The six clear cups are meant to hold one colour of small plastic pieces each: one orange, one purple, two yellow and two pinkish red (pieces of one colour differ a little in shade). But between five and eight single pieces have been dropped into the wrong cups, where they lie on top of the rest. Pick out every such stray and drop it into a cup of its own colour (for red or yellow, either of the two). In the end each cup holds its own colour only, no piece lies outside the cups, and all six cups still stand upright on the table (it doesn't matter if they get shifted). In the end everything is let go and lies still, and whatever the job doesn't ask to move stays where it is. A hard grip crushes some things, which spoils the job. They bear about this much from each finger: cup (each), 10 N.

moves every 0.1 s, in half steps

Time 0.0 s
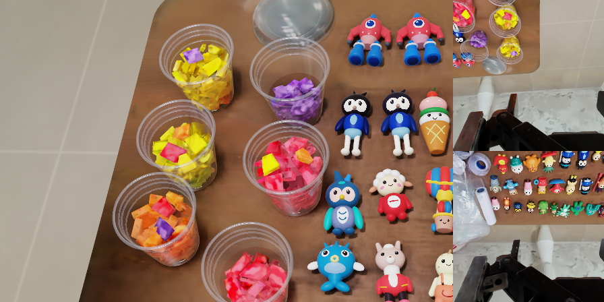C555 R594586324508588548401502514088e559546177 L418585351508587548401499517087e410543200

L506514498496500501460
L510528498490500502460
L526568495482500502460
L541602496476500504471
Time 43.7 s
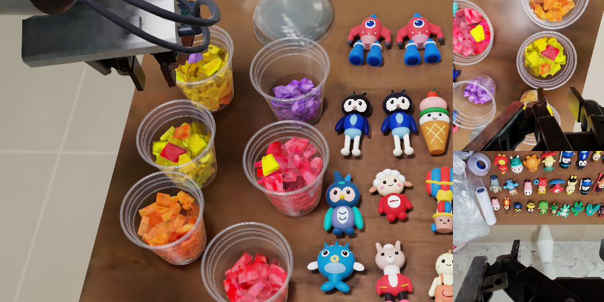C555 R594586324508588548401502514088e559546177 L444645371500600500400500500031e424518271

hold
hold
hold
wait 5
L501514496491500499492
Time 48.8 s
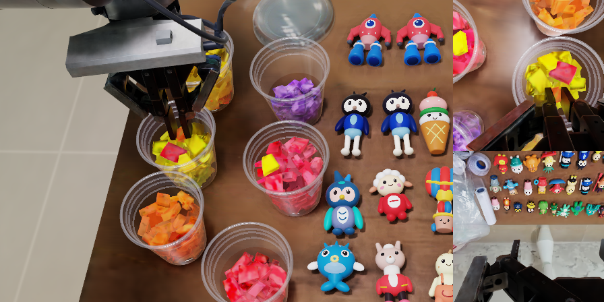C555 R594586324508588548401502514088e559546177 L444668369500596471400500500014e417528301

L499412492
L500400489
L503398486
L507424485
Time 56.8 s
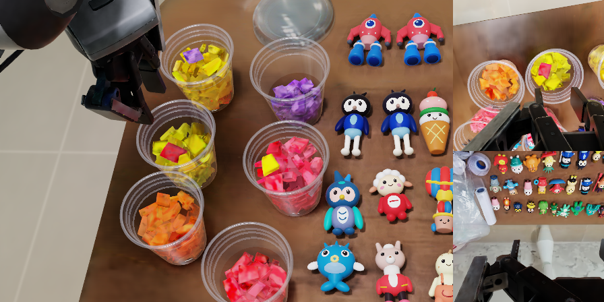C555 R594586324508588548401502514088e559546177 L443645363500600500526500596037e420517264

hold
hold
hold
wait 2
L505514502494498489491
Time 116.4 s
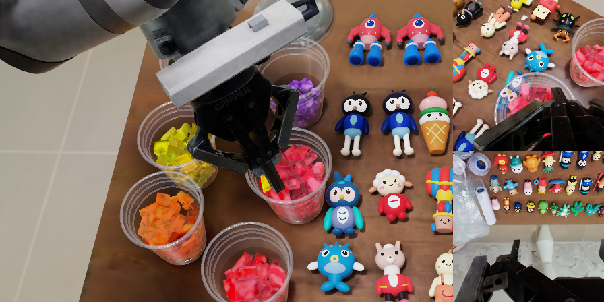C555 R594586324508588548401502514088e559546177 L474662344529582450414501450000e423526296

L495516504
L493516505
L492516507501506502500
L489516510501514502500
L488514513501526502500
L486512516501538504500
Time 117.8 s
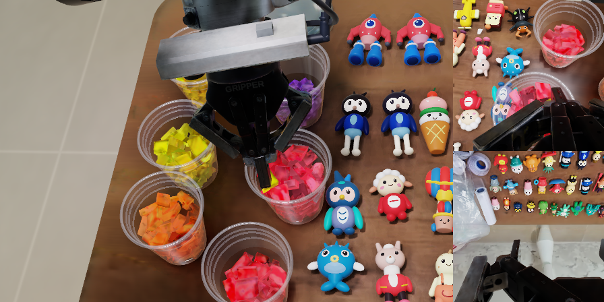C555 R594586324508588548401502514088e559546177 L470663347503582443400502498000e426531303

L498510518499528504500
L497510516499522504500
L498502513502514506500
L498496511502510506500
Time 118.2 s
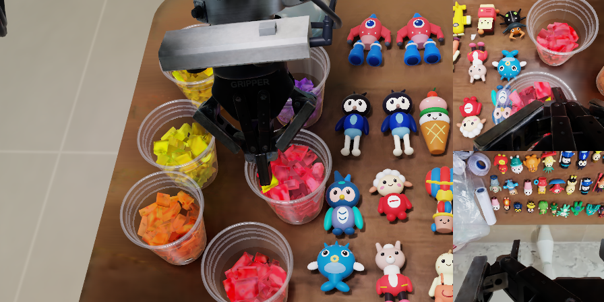C555 R594586324508588548401502514088e559546177 L470663347499582442400503506000e427532305

L500494511508522505500
L500494511514538503500
L503494514523558500500
L508492516531572497500
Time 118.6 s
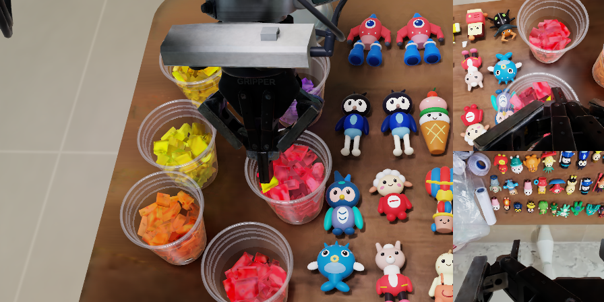C555 R594586324508588548401502514088e559546177 L471663348490584447403504524000e428531303

L511492519540586492500
L510492516544596486500
L506494511543606478500
L503492508542610474500
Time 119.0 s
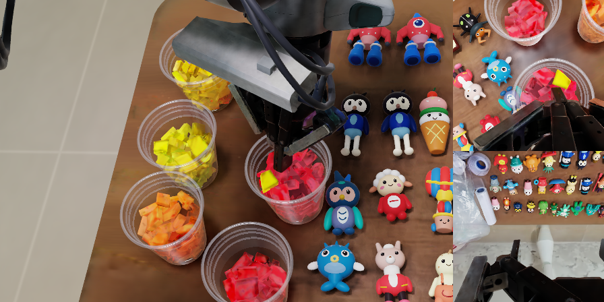C555 R594586324508588548401502514088e559546177 L475663351480593470425505566000e430527296

L496492506536610470528
L494492506533608469528
L489494504527602469526
L486496503523594468514
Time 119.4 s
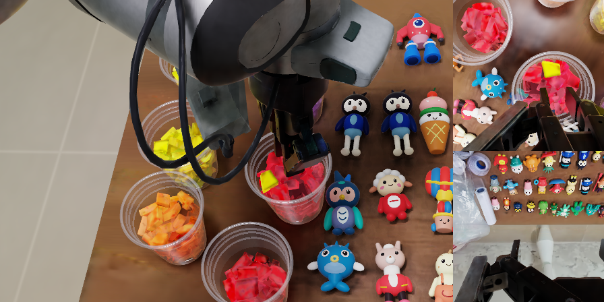C555 R594586324508588548401502514088e559546177 L476663353488599492471504596026e429522285

L489498500515578471500
L491498499510564475500
L493496498509540484500
L500494500508522493500
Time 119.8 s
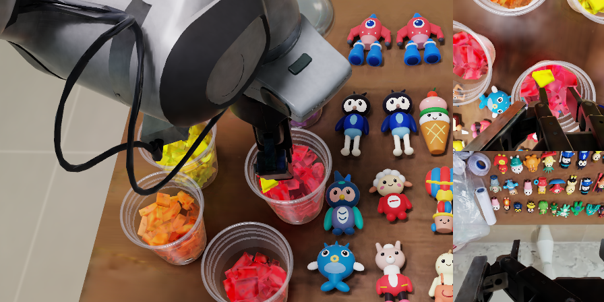C555 R594586324508588548401502514088e559546177 L475664352499600497502503600027e428521281

L502492499508510497500
L504490501506504498500
L504490501506504498500
L503490501506502498500
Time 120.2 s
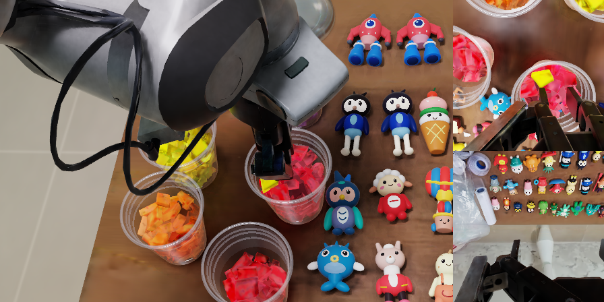C555 R594586324508588548401502514088e559546177 L475664353500600498505502600027e428521280

L502490499
L499494498
L499496496
hold
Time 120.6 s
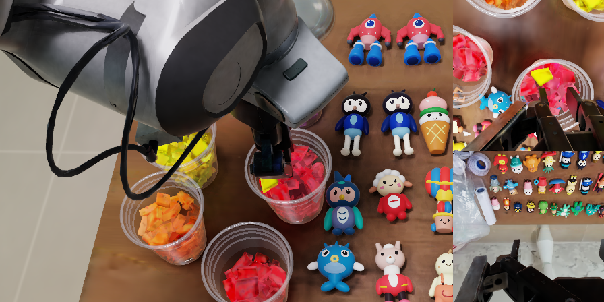C555 R594586324508588548401502514088e559546177 L475663352500600500505500600027e428520278

hold
hold
hold
L503502501
L503502501
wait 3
L502500499495514493472
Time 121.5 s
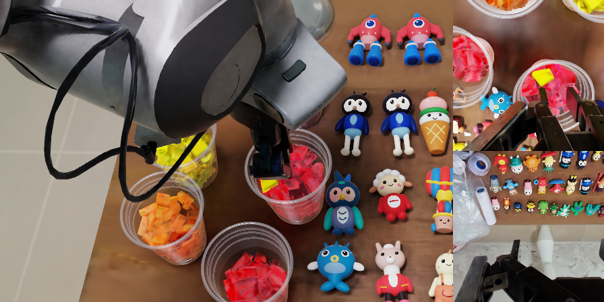C555 R594586324508588548401502514088e559546177 L475663352500600499506501600027e428520278

L503498497492530484472
L501496491487550475474
L494496489482564468489
L488496483476578464500
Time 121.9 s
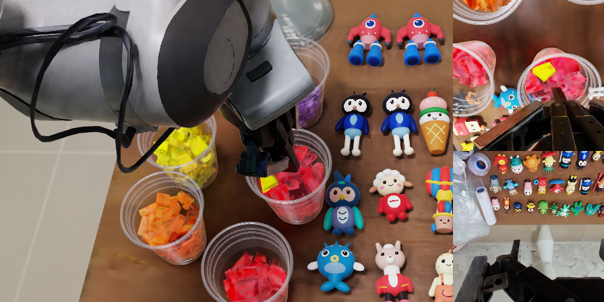C555 R594586324508588548401502514088e559546177 L476663350513599491531504595000e427520278

L489494481473586461500
L495492485472586459500
L502496489472584457500
L507504495474572463500
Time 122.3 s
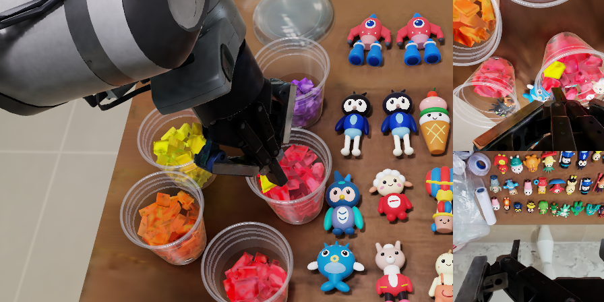C555 R594586324508588548401502514088e559546177 L474661346523594474566505575000e426520280

L511512500475560466500
L510514505481538477500
L509514507487520488500
L503514508492510495500
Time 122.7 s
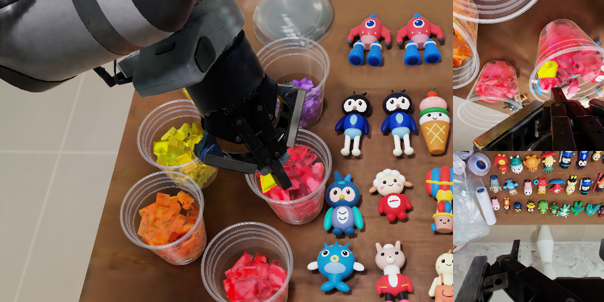C555 R594586324508588548401502514088e559546177 L475662345528588461583499556000e424523289

L499510504493504498500
L497510503494502500500
L495510504494502500500
L496512506494502500500
L496514506494502500500
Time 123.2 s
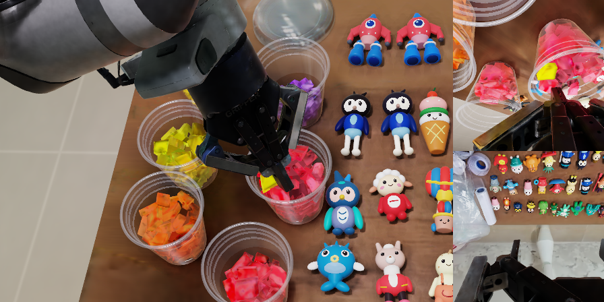C555 R594586324508588548401502514088e559546177 L476663345528587460584499555000e424524290

L495514508
L493512511
L491510512
L491510512
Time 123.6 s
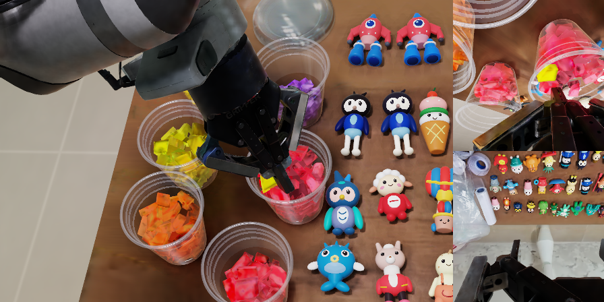C555 R594586324508588548401502514088e559546177 L476664345528587459584499555000e424524291

L491508512
L491508512
L493508511
L493508509
L493508505
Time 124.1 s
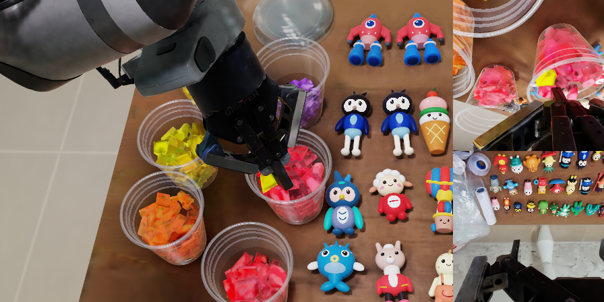C555 R594586324508588548401502514088e559546177 L475664346528587459583499555000e424524293

L494504502
L496502499
L496502499
L495502498
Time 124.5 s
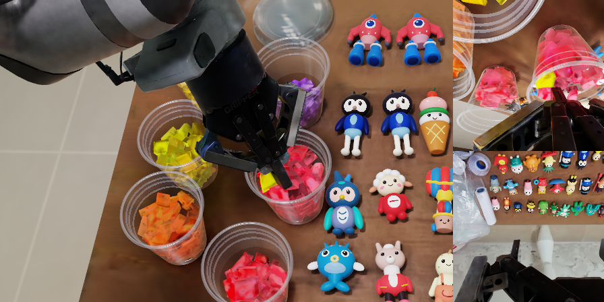C555 R594586324508588548401502514088e559546177 L475664347528586457584500554000e424525294

L497502497
L497502497
L497502497
L497502497
L497502497
L497502497
L497502497
L495502498
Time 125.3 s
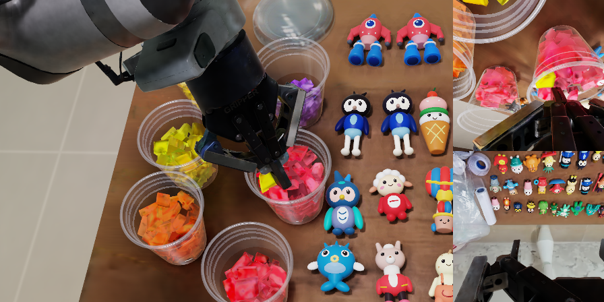C555 R594586324508588548401502514088e559546177 L475664347528586457584500554000e424525294

L492502496
L490502495
L487502494
L485502493
L482500492503504501500
L480500492503510501500
L481500494503516501500
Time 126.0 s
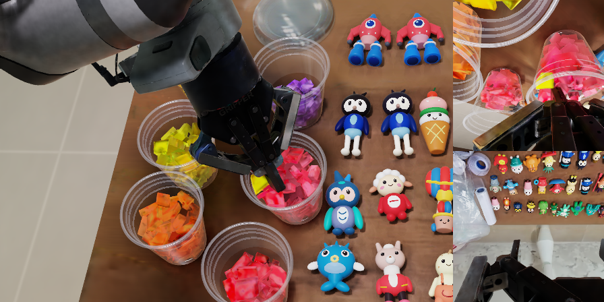C555 R594586324508588548401502514088e559546177 L473665346526587457585501553000e423525294

L488496496502524499500
L493494498501530497500
L496494501499538496500
L501494504498544494500
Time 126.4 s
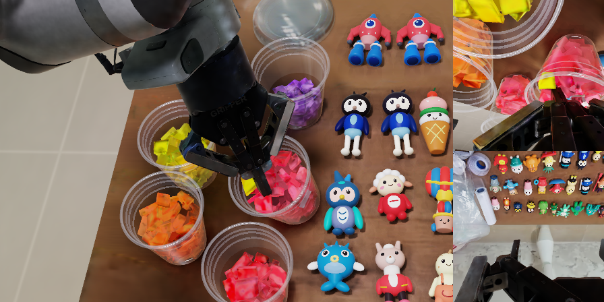C555 R594586324508588548401502514088e559546177 L469665346519587456590502544000e423525294

L509494507498546494500
L517494511495548493500
L522494513495546493500
L522494513495544493500
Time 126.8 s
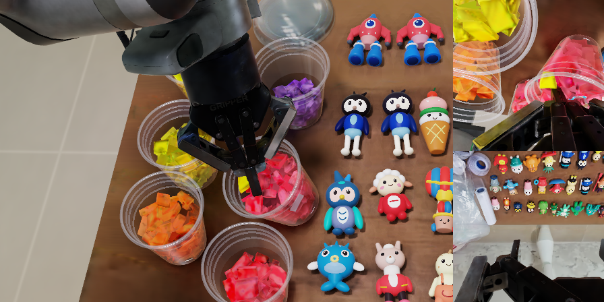C555 R594586324508588548401502514088e559546177 L467666346508587452598502521000e424527297

L522494513496538495500
L521494512496534495500e493518532
L520494510496526495500e489516529
L522492507495518493500
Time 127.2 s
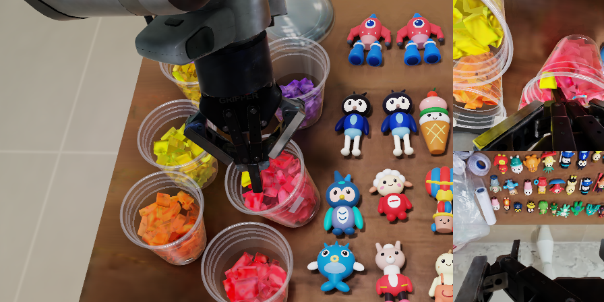C555 R594586324508588548401502514088e559546177 L468665347500588452600503506000e424528299

L519484506495508493500
L518476502495504493500
L518476504499488498500
L521474505503472503500
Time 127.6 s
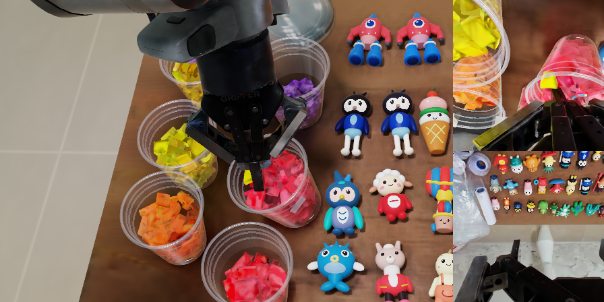C555 R594586324508588548401502514088e559546177 L468665347500588452600504507000e423528300

L527472509510448509500
L532472512517432511500
L531472510523416517500
L527472505526404520500
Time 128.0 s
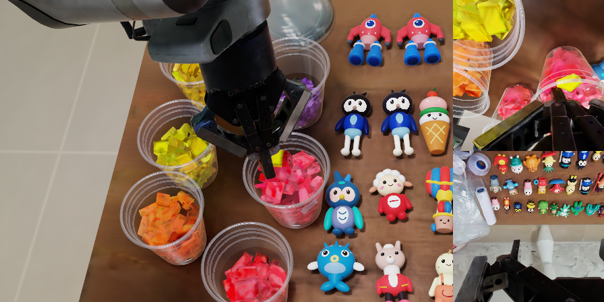C555 R594586324508588548401502514088e559546177 L471665351507591460591510540000e424527297

L524472502528394524500
L526472501530390525500
L525474498531390527528
L524476496531392527528
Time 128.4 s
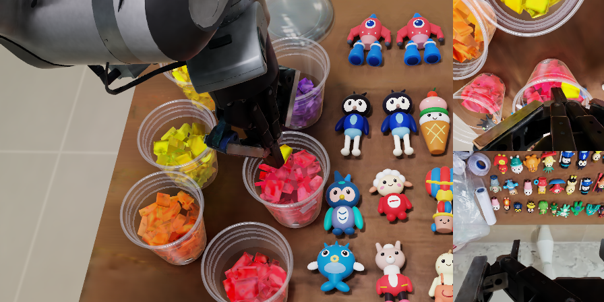C555 R594586324508588548401502514088e559546177 L473665354510597479553512584007e425523288

L519480493528400524527
L511484494525408523514
L504486494522424520500
L503488497521436516500
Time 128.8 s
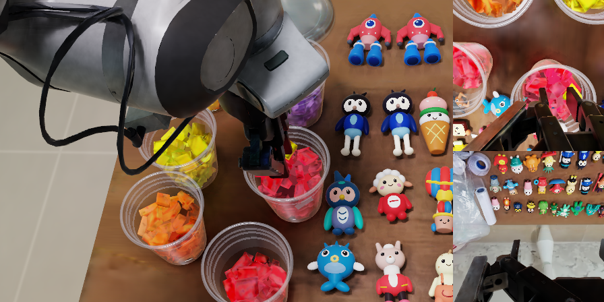C555 R594586324508588548401502514088e559546177 L474665353503600494508505599027e427521282

L503486497514460510500
L505484496508478505500
L504484494505490502500
L503484497504496501500
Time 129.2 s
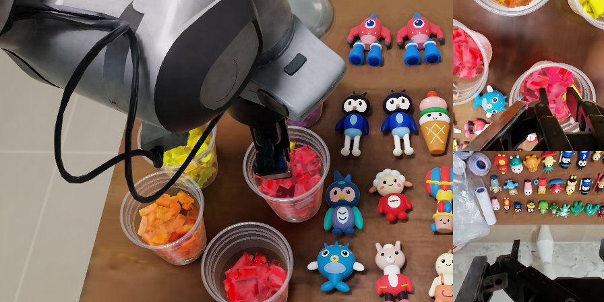C555 R594586324508588548401502514088e559546177 L474665353501600498495502600027e428521281

L503484497
L503484497
L505484496
L505486496
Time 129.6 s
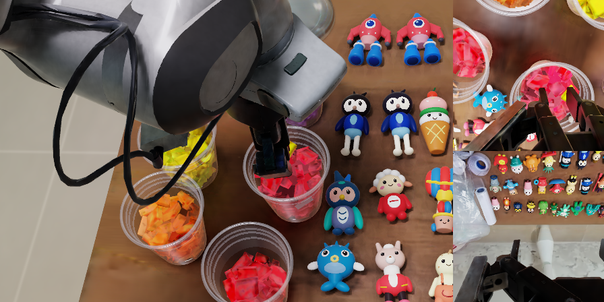C555 R594586324508588548401502514088e559546177 L474664353500600499495501600027e428521280

L503490497
L503496497
hold
L502504499
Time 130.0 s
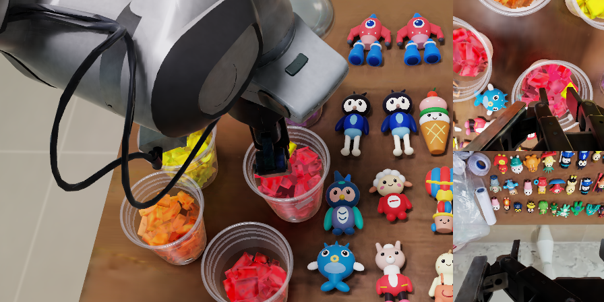C555 R594586324508588548401502514088e559546177 L474663353500600501495499600027e428520278

L504504499
L504504499
L504504499
L503504501
L503504501
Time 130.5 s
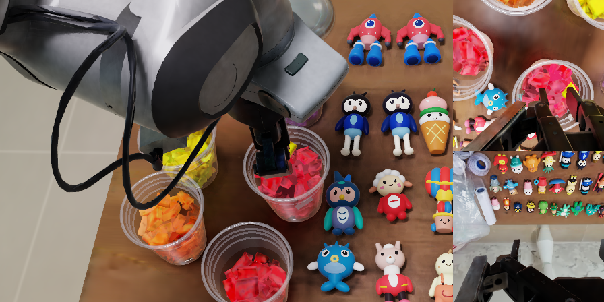C555 R594586324508588548401502514088e559546177 L474663353500600500494500600027e428520278

L503504501
L503504501
L503502501498482501505
L503502501498464501505
L504500505498434501505
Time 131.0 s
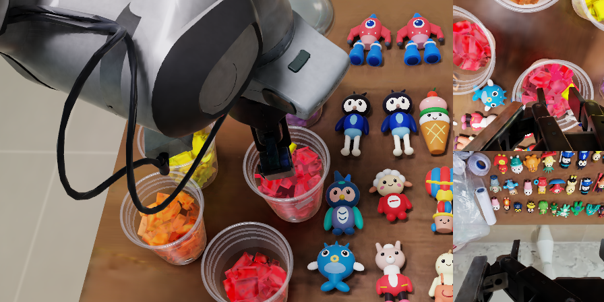C555 R594586324508588548401502514088e559546177 L474663353500600500484500599032e428520278

L505500507500416500500
L504500511500398500500
L505500513500386500500
L506500517500378500500
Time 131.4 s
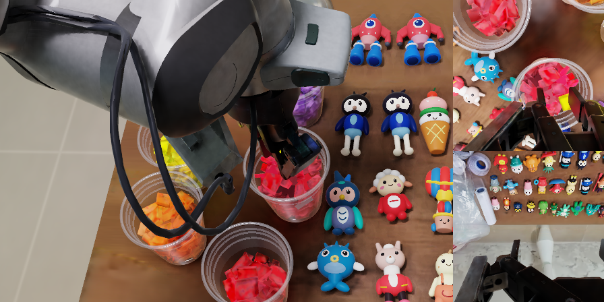C555 R594586324508588548401502514088e559546177 L474663352501600500443500582032e428520278

L507500521500376500500
L506502523500382500500
L504504524501390502500
L502506523501408502500
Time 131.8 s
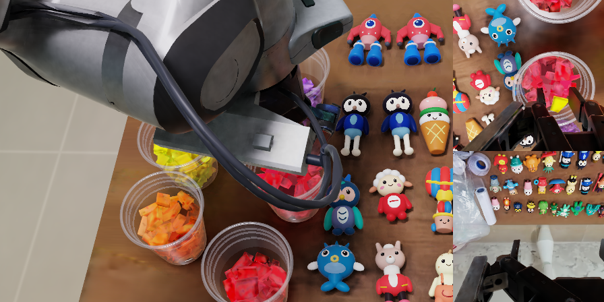C555 R594586324508588548401502514088e559546177 L475662353501600500405501532032e428520278

L501506521501422502500
L500506519501450502500
L499504520501474504500
L499504520501490504500
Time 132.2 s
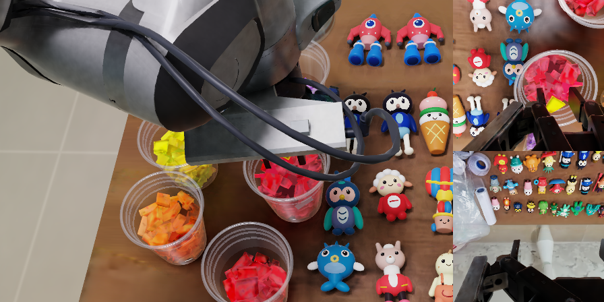C555 R594586324508588548401502514088e559546177 L475663353502600499400502499032e428520279

L499502520
L500502517
L500502517
L500502513
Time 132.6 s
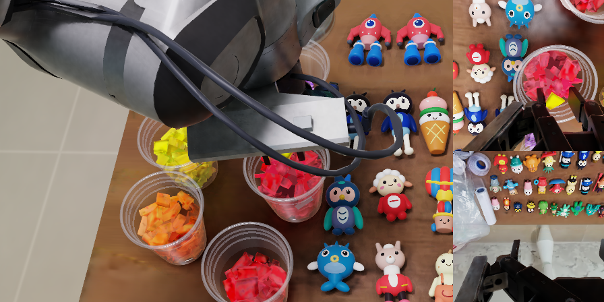C555 R594586324508588548401502514088e559546177 L475663355501600500400501498032e428521280

L501502508
L499502504
hold
hold
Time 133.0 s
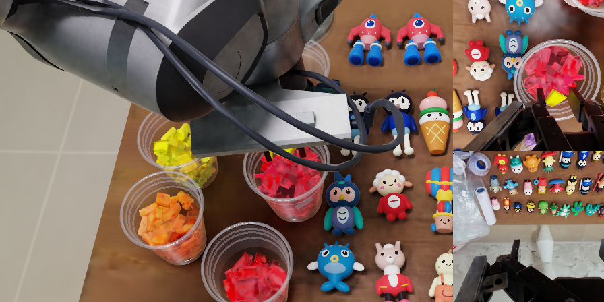C555 R594586324508588548401502514088e559546177 L476664356500600500400500498032e428521282

L497498497
L499498496
L499498498
L499496498
L497496499
L497496499
L497496499
L496498499
L496500499
L496504499
L496506499
L496510499
L496514499
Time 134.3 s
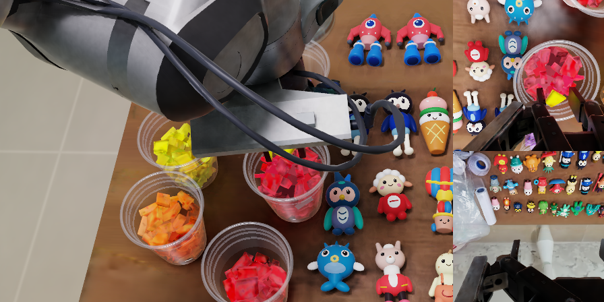C555 R594586324508588548401502514088e559546177 L476664356500600500400500499032e428521282

L496518499
L496520499
L497520499
L500520500499504498500
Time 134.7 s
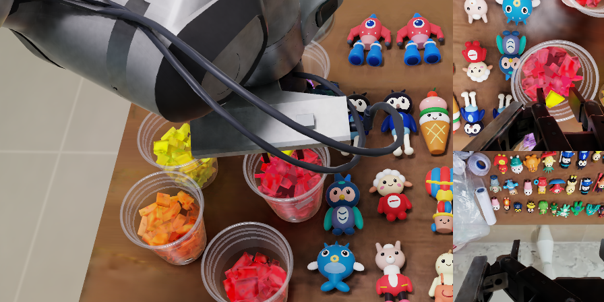C555 R594586324508588548401502514088e559546177 L475664356499600500400499499032e428521282

L503518501499514498500
L505516502501522497500
L507514502501538496500
L511514502501548496500
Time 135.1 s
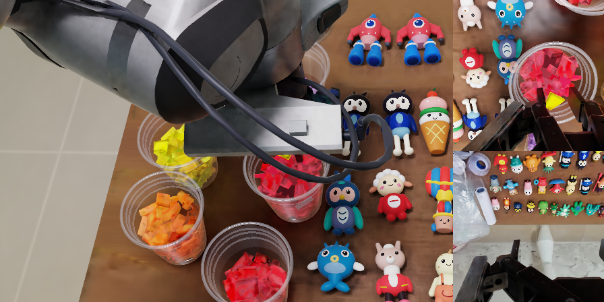C555 R594586324508588548401502514088e559546177 L475665356498600500400498509032e428521283

L513512502501552496500
L515512501501552496500
L515512501501544496500
L513512502501536496500
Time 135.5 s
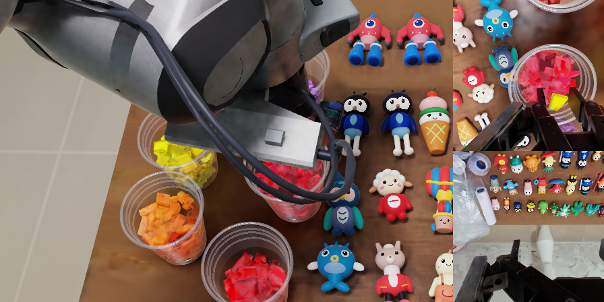C555 R594586324508588548401502514088e559546177 L475665355498600500405498531032e428521283

L512512504501524496500
L510512505501516496500
L510514505501510496467
L510514505501508496467
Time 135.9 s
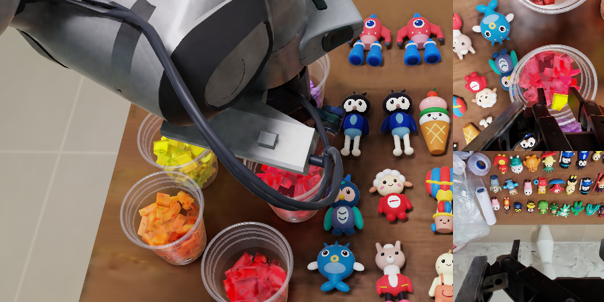C555 R594586324508588548401502514088e559546177 L476665355498600500407498537023e428521283

L510512505501508496468
L510512505501506496484
L506512504501504496500
L501510504
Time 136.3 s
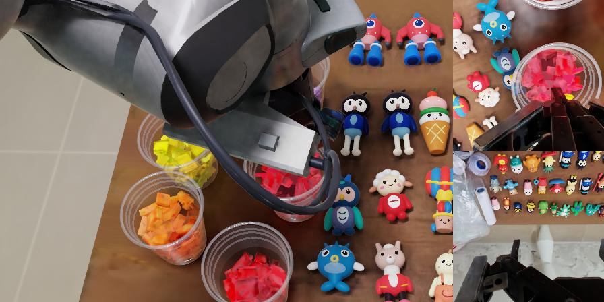C555 R594586324508588548401502514088e559546177 L477665356499600501408499539000e428522284

L501508502
L500508500
L501508497
L501508496
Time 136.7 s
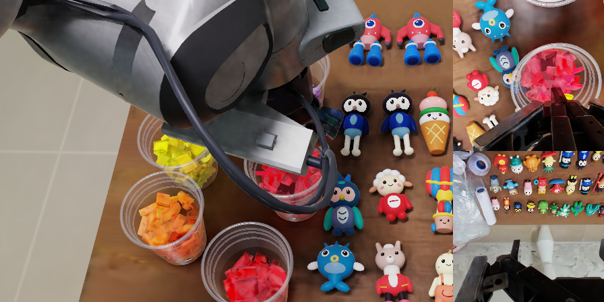C555 R594586324508588548401502514088e559546177 L477665356500600501408499540000e428522284

L501508496
L501508496
L501508496
L501508496
L501508496
L501508496
L501508496
L501508496
L501508496
L501508496
L501508496
L501508496
L501508496
L501508496
L501498496
L501490496
L499486496497486499534
L496482495497470499534
L495482493497448499533
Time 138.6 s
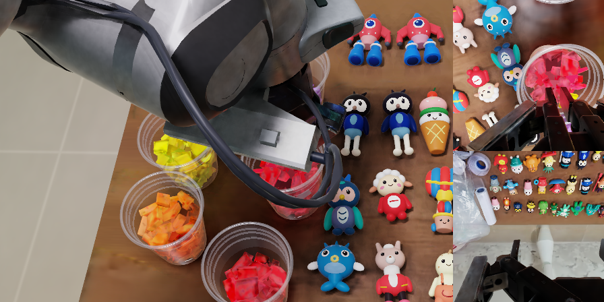C555 R594586324508588548401502514088e559546177 L477665357501600501407500537013e428522284

L491484488496432501521
L489486487496430501509
L490486489498434501500
L490486491498452501500
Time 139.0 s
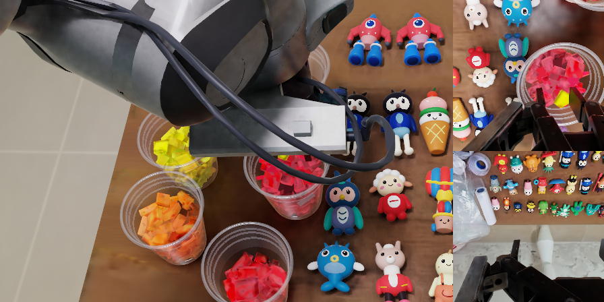C555 R594586324508588548401502514088e559546177 L477665356501600500400501505034e428522284

L488488491498466501500
L488490491500478500500
L489492493501486502500
L491494493501488502500
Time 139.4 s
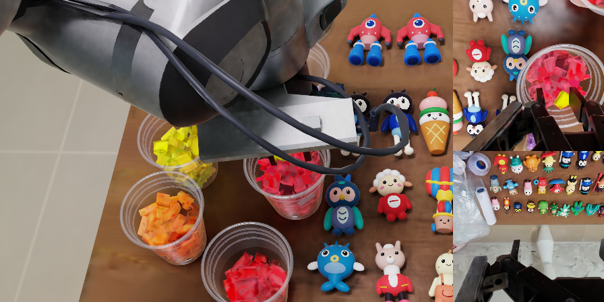C555 R594586324508588548401502514088e559546177 L477666356501600500400501497034e428522284

L493498492501490502500
L492500495501492502500
L492504495501492502500
L494504494501494502500
L494504494501494502500
L493504492501494502500
L493504492501494502500
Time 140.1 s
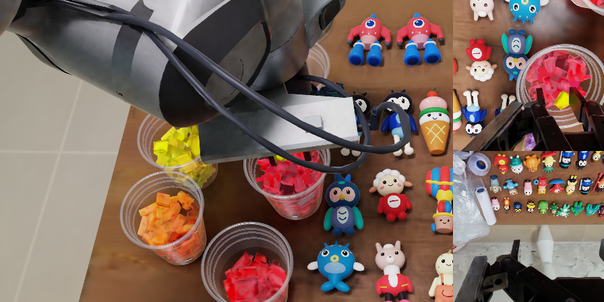C555 R594586324508588548401502514088e559546177 L477666356501600500400501495034e428522285

L493504492501494502500
L493504492
L493504492
L495504491
